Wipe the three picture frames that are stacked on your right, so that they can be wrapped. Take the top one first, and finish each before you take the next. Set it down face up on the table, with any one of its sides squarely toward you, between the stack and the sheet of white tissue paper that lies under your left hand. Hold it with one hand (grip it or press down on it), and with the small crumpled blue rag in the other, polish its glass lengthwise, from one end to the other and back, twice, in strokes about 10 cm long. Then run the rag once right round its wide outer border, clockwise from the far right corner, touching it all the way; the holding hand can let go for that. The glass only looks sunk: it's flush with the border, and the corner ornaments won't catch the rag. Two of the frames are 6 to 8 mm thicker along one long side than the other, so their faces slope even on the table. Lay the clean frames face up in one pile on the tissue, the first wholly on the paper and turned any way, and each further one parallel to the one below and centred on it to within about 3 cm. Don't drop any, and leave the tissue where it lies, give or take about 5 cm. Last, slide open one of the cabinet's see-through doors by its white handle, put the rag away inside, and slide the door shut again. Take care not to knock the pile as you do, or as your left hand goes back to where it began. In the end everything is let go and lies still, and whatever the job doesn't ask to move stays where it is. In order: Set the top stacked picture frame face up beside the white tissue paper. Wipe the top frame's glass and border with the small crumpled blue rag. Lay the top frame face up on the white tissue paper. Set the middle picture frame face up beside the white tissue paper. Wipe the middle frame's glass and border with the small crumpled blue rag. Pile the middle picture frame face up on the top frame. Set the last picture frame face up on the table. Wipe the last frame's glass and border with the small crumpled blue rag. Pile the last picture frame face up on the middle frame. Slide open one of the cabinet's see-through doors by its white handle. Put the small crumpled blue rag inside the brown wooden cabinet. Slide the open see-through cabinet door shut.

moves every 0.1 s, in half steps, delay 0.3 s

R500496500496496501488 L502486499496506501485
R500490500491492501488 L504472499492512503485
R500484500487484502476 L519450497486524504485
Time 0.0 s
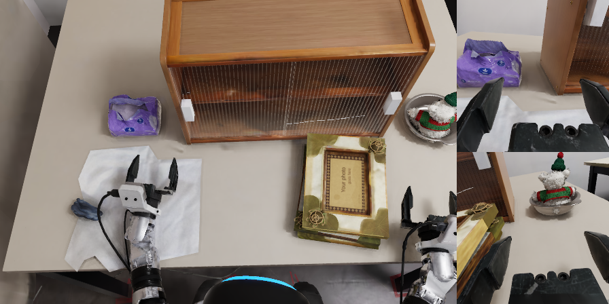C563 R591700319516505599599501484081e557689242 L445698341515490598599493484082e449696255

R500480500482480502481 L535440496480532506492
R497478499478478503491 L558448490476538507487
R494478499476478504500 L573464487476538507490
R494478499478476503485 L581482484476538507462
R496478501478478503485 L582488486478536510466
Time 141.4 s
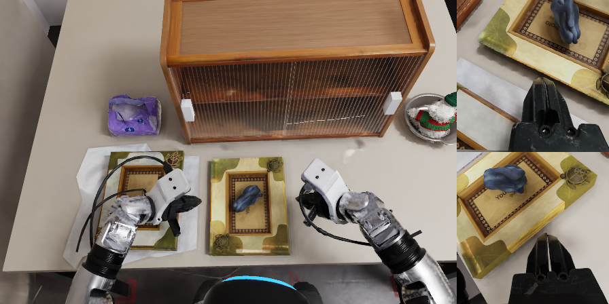C563 R521703316442572539557501582000e567672262 L470704316569565532543499410000e426677260

L494494506
L496494505
L498494504
L497496502
hold
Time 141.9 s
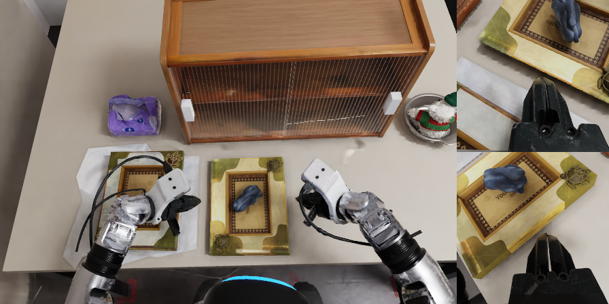C563 R521703316442572539557501582000e567672262 L469704316569565532543499410000e426676260

hold
hold
hold
R500506500497494495500 L502506499496500508500
R500510500494490492500 L504510499493500514500
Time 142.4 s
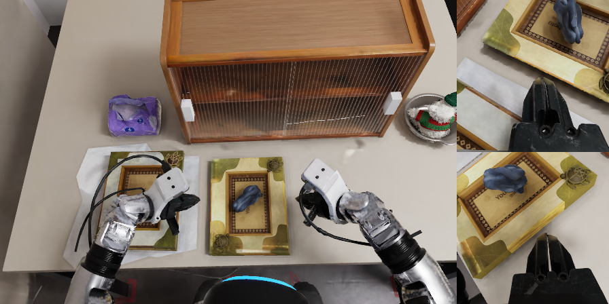C563 R521703316442572539557501582000e567671263 L469703317568565533543500410000e426676261

R498520501492484484500 L508524497487500523500
R497528499488480479500 L508534494482500531500
R497542499491484482500 L507548493484500527500
R499552498492492488500 L506558491488500518500
R494546499497496495500 L510552493494500509500
R491536501 L513540498
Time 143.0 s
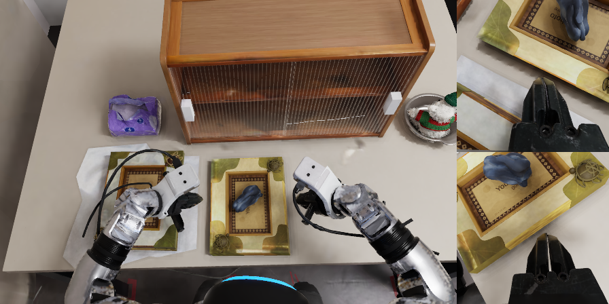C563 R520707316446579528547500588000e565670267 L470706317558577528543500410000e427675265

R485520503 L522522500
R478508503 L526512499
R471498503 L533502499
R461490502 L544494497
R448482498 L558484493499506496500
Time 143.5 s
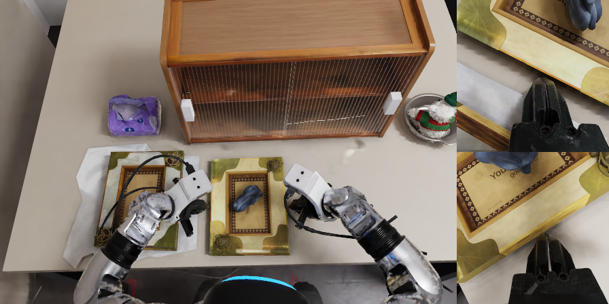C563 R517714316447581526546501589000e562672269 L473714317554580526544500410000e430677267

R438476493499494506500 L568476486500510493500
R437476489499490510500 L570476482499516488500
R432458485499484517500 L570464479499520484500
R427440484500480522500 L569450478499522484500
R423432486503478522500 L567446477498522482500
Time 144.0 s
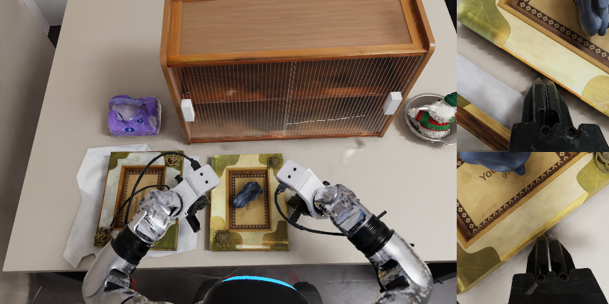C563 R518714318459586531554496584000e560672271 L474713319544584532552504415000e432678271

R423430489505476526500 L564450474497522481500
R423444486505474526500 L565466471497524481500
R425454488505474526500 L565476471497526481500
R422460487505474526500 L563482472497526481500
R423462489505474526500 L563484472497526481500
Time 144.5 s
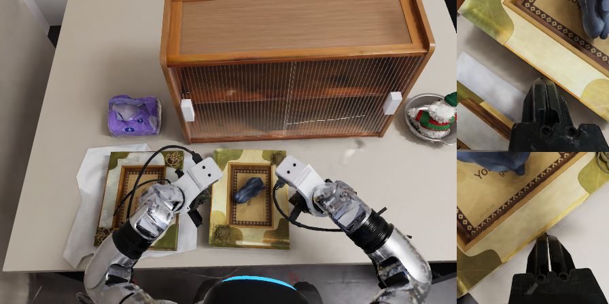C563 R519709318462588530557496582000e559671273 L474706320543584533554506416000e433676274

R423462489505474526500 L563484472497526481500
R423462489505474526500 L563484472497526481500
R423462489505474526500 L563484472497526481500
R421462490505474526500 L564484474497526481500
R420446488507474529500 L562468473497526481500
R418432490508474531500 L559454473497526481500
R403412488510472537500 L543438474497526481500
R390402490511474538500 L527434472497524481500
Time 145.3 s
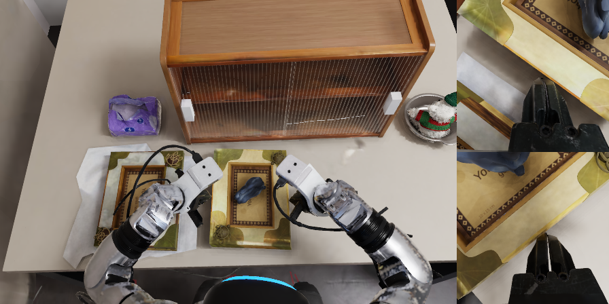C563 R519709318462588530557497582000e559670273 L475706320543584533554506416000e432674274

R369418487510474537500 L504452473495516482500
R357436485509474532500 L491472472495510482500
R378452483507472529500 L513484472496516479500
R380456486508474526500 L513486477497514478500
R370458486508474526500 L503490479497510478500
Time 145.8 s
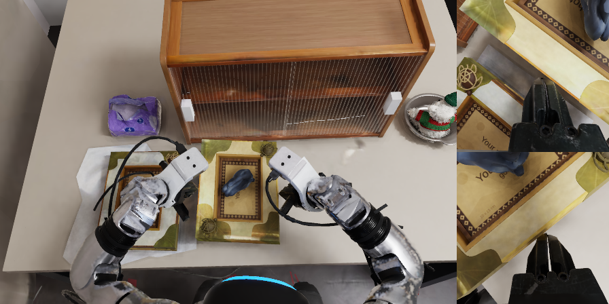C563 R509700318456583533557498582000e555670276 L465697320539584537559507420000e428669272

R377458481506472527500 L508492480497510481500
R378456483508474526500 L511488483498510479500e487494477
R369456484508476526500 L497490485498506479500e486492471
R377456481506474527500e452490518 L508494483496508479500
R381458483508478526500e453486517 L508492487499508477500
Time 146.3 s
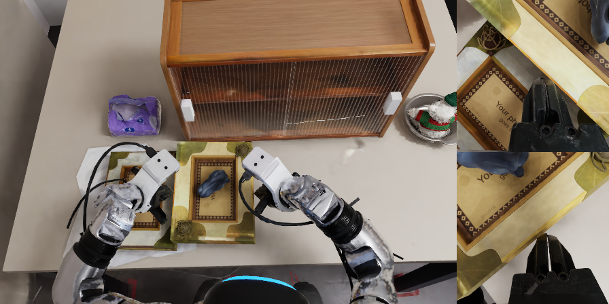C563 R498700319454583533557498582000e545672280 L454696320536584541567508426000e424667265

R367460478506476527500 L495492489500504478500
R375460471503474529500 L502496489498506479500
R373456472506476530500 L499490496501504480500
R362456474506476530500 L487492494499502481500
R373454472504476528500 L496496491498504482500
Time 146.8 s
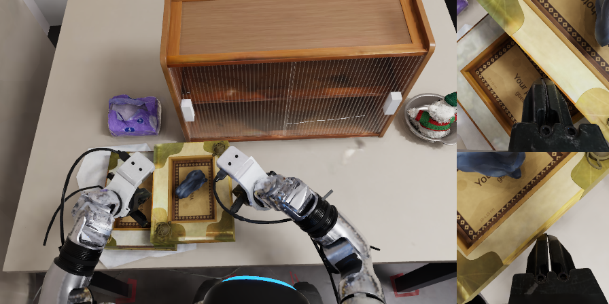C563 R485700320454582534556497583000e536671282 L441697319531584545576506436000e421665259

R376452480507478529500 L497494492499504481500
R366454476507478529500 L488498493499500481500
R377454474507478529500 L497500492499504481500
R376456472506478527500 L497498495499504481500
R367456474506480527500 L486500497499500481500
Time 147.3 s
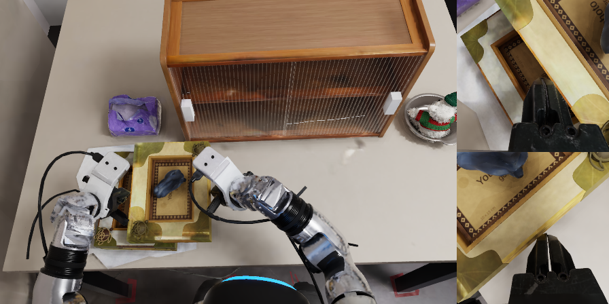C563 R473700320452581534555498583000e526669283 L428697319524583550584507447000e420664256

R379458470504478528500 L497502495499502481500
R391472470504480528500 L511514495499508481500
R393482470503480527500 L515528497499512481500
R403488466505478526500 L518532498499512481500
R423488467505478526500 L531532496498516482500
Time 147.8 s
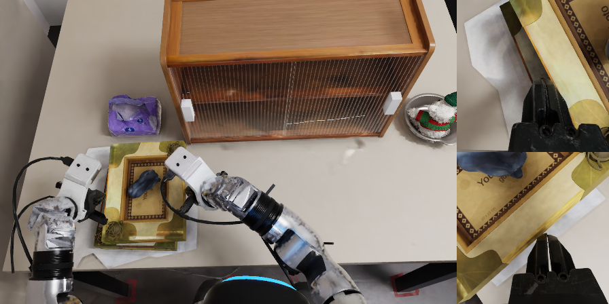C563 R462701321451580535556498583000e517665282 L417698319519583553590508457000e420664255

R448488462504478524500 L526524499498518482500
R468494456501478519500 L514518503499520481500
R483490453498478516500 L499508503501518483500
R496490457498480511500 L485504503501512490500
R500472471500486507500 L480490499498506497500
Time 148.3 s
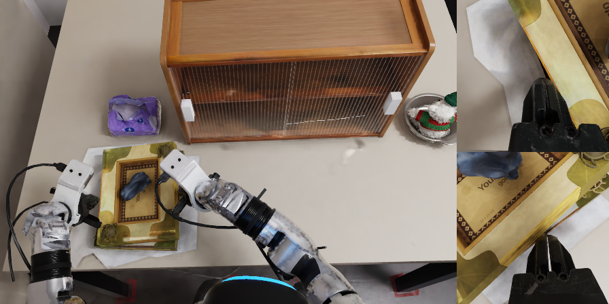C563 R458703322445575537554499584000e515667281 L413703319522582553590504456000e420665256

R506458484502492503500 L476476497
R509446496 L484456494
R507434507 L493444497
R508442512 L502452499
R507456510 L509458503
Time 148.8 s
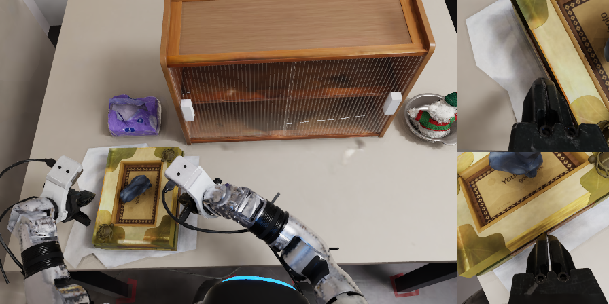C563 R459698317438572531547503588000e520669281 L411698320530580552587500450000e420663259

R503476505 L507478500
R500490500 L503492498
hold
R498498497
hold
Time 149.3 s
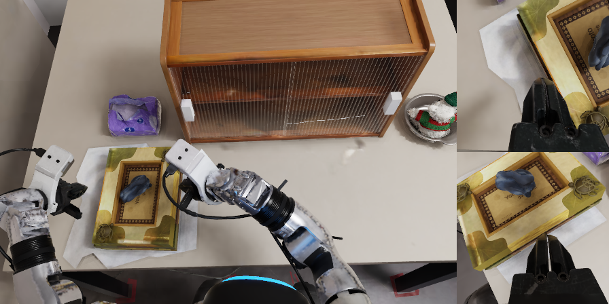C563 R460689320437572531547503588000e521664284 L411691320529581551587500450000e420658260

hold
hold
hold
hold
hold
hold
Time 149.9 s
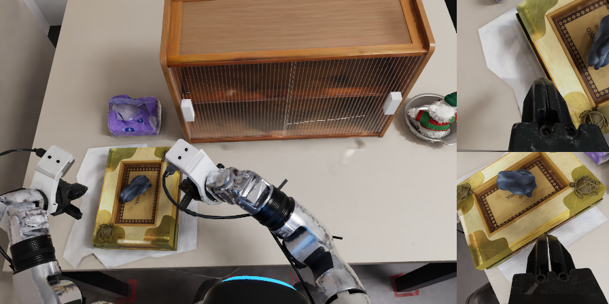C563 R460689319437572530546503589000e522664284 L411691320529581551587500451000e420658260

hold
R520500501 L503480501503496498500
R539500501 L507462503507494496500
R561500498501504502519 L519446511516490492500
R570500494502508503519 L529442519522486490500
R563496494503508505512 L535446520524486489500
R564492496507514510521 L546458525527484489519
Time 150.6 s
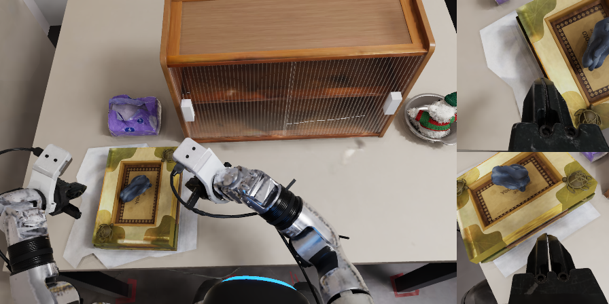C563 R467689320438572531547503588007e526666284 L412686320529579554588499453000e419658258

R570494497506518513520 L554472527527482489519
R568492500508520512510e557532474 L553480525525484491513
R567490503511520512516e558526471 L553484525525484491514
R568492498510520515515 L555488528526482492513
R561492498510520515508 L553492525524484493507
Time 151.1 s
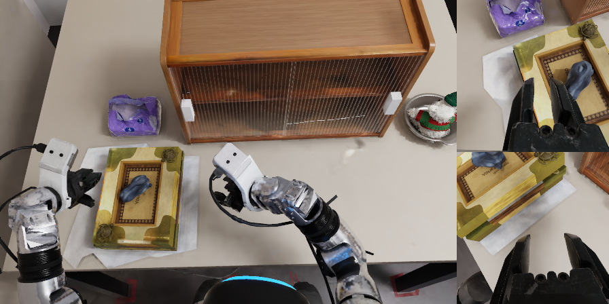C563 R484689319439568541557502582038e539675279 L422679325528565570593499464018e421664257

R564488503512522514500 L552494523524484496500
R572488503511522512500e558512454 L554496524524482496500
R570492504509522511500e559506456 L552494523524484496500
R566490502511520512500 L550494524523482499500e550548517
R568492500513522516500 L552496528526480499500e554546512
